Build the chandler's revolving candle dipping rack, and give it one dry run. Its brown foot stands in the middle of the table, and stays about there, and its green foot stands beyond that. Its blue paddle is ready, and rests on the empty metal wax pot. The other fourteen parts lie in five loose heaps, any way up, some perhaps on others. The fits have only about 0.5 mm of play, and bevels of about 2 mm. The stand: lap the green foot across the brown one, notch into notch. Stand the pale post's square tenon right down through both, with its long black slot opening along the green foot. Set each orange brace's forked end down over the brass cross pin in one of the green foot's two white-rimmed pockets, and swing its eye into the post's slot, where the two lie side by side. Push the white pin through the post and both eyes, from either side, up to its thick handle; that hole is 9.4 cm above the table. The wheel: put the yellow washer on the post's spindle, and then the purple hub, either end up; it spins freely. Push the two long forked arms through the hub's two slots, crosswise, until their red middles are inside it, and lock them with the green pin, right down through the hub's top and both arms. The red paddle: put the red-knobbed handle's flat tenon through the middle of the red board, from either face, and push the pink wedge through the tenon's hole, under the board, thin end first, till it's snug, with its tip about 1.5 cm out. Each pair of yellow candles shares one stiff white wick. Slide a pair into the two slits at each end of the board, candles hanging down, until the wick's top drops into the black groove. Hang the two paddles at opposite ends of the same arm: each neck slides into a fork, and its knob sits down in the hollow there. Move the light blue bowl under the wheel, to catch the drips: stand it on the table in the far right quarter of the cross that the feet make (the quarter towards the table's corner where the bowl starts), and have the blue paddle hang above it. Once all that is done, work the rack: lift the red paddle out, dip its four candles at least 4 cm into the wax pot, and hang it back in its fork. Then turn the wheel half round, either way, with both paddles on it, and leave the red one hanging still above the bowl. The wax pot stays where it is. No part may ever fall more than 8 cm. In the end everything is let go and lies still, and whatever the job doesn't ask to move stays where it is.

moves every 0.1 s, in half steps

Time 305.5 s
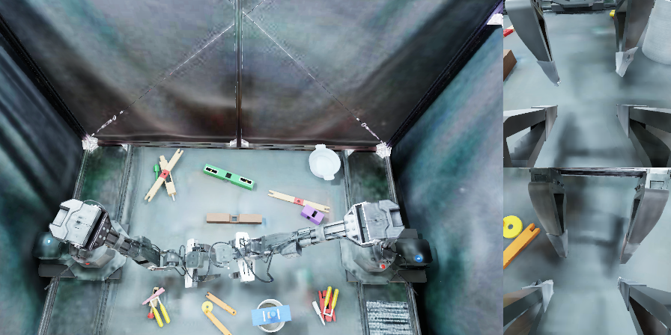C565 R487797297448585490515498401061 L480801298589546504498495600062

R522488502501500494500 L488490503495500506500
R544476505499500490500 L473482505489500513500
R559458509499502488500 L463464508484500516500
R563440509499502490500 L456458513484500518500
R569440510499502488500 L452458513484500518500
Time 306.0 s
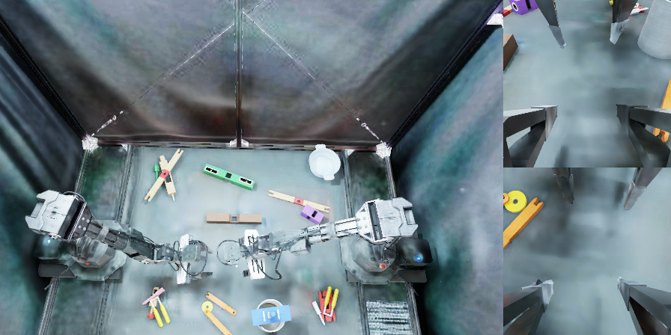C565 R498793298457590490515497401061 L473797299582557499498505600062

R545454507499502494500 L469470509491500511500
R545458507499502494500 L469470511493500511500
R555454510499502492500 L460466512490500513500
R569448512499502488500 L452458513488498517500
R550458506499502492500 L465470510493498511500
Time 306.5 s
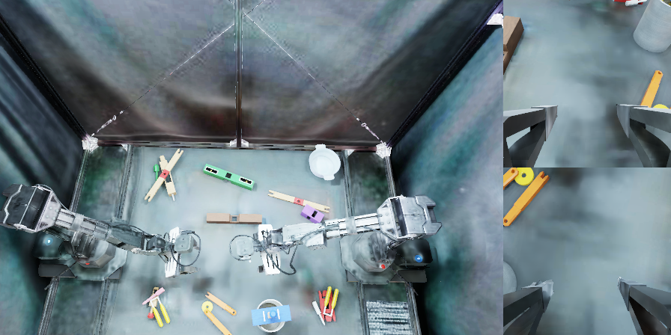C565 R510785300465593490515495401061 L463791301575566494497513599062

R551462508501504492500 L465470510494498513500
R560458507501504492500 L460466512494500515500
R569452510501502490500 L454462515494498517500
R551464508501502494500 L471466511497498512500
R551466508501504492500 L473464509499500512500
